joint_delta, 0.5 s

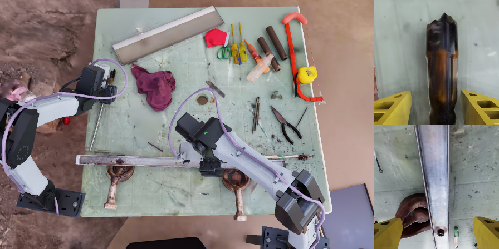R joints 58 115 98 -79 5 -38, 203 -101 111, 1 -12 -99, 99 11 0, 65. L joints -14 107 53 -2 -10 -10, 416 325 16, 58 4 -82, 0 -100 -4, 47. Camera -15 -58 1051, 32 6 -95, 17 -98 0

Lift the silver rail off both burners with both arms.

R500500501500500500501 L486298554070653816519
